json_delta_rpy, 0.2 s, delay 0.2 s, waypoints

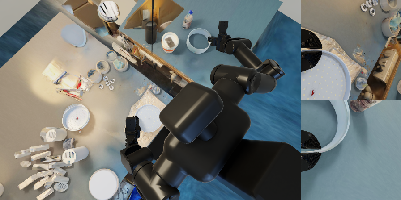R 204 -709 53, 43 -48 -77, -75 -67 0, 6. L 252 101 121, 41 -49 -77, -77 -64 0, 4. Camera 119 109 1140, 13 -16 -98, -78 -63 0

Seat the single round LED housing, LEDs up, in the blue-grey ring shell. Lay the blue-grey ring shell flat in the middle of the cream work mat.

{"right": {"position": {"x": -0.8, "y": 3.4, "z": 25.0}, "rotation": {"roll": 0.2, "pitch": -0.4, "yaw": 1.0}, "grip": 0.00}, "left": {"position": {"x": 0.5, "y": 0.0, "z": 0.0}, "rotation": {"roll": -0.1, "pitch": -0.1, "yaw": 0.2}, "grip": 0.00}}
